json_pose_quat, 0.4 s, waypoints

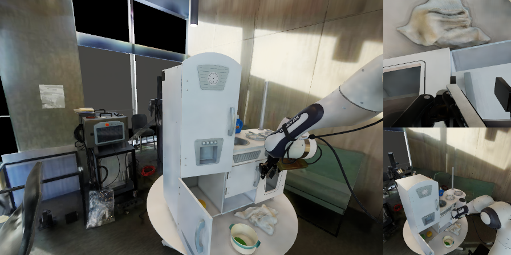R 560 -184 311, 30 -5 -95, 19 98 1, 49. Camera 44 492 747, 88 -40 -24, -41 -91 3
{"arm": {"position": [0.560, -0.184, 0.311], "rotation": [0.155, 0.095, 0.983, -0.012], "gripper": 0.049}}

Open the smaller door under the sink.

{"arm": {"position": [0.615, -0.190, 0.298], "rotation": [0.155, 0.094, 0.983, -0.012], "gripper": 0.048}}
